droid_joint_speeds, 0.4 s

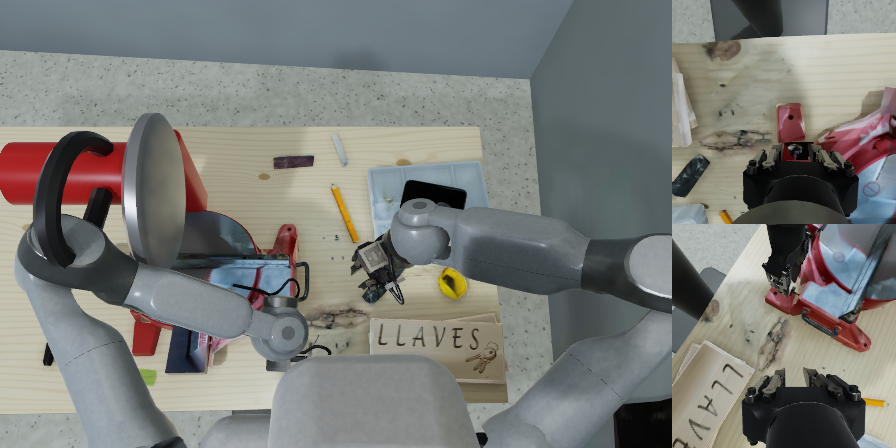R joints 55 46 -101 117 38 -23 -45, 369 -74 160, 0 27 -96, 86 48 14, 29. L joints 148 61 -84 -128 28 16 68, 294 85 76, 20 4 -98, 1 100 4, 40. Camera 50 -3 1294, 36 -2 -93, -2 -100 2

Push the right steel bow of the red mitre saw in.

[0.00, 0.00, 0.00, 0.00, 0.00, 0.00, 0.00, 0.67, -0.34, -0.13, -0.04, -0.25, -0.25, -0.05, 0.04, 0.53]
